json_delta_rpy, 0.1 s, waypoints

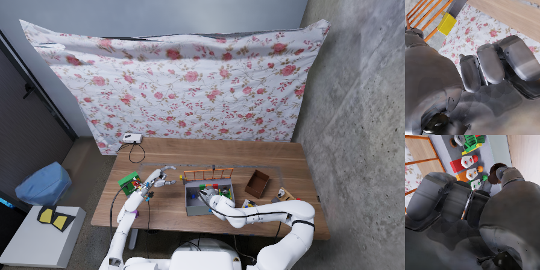R 373 -34 227, 13 -39 -91, -87 -49 9, 14, tips -48 -149 231, -47 -170 231, -22 -137 133, -3 -139 130, 16 -145 125. L 527 184 249, 9 -93 -34, 100 10 0, 72, tips -85 123 222, -85 207 221, -35 144 124, -15 144 123, 4 153 118. Camera -81 -19 1332, 65 3 -76, 3 -100 -2

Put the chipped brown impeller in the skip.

{"right": {"position": {"x": 18.5, "y": -41.8, "z": -0.7}, "rotation": {"roll": -0.2, "pitch": 0.1, "yaw": -6.7}, "grip": 0.00, "thumb": {"thumb_x": -0.6, "thumb_y": 1.0, "thumb_z": 0.5}, "index": {"index_x": -0.1, "index_y": -0.3, "index_z": 0.1}, "middle": {"middle_x": 0.0, "middle_y": 0.1, "middle_z": 0.1}}, "left": {"position": {"x": -0.5, "y": 0.4, "z": 0.9}, "rotation": {"roll": -0.1, "pitch": -0.1, "yaw": -0.1}, "grip": 0.80, "thumb": {"thumb_x": 0.1, "thumb_y": 0.3, "thumb_z": 0.0}, "index": {"index_x": 0.3, "index_y": -0.6, "index_z": 0.1}, "middle": {"middle_x": 0.0, "middle_y": -0.1, "middle_z": 0.1}}}
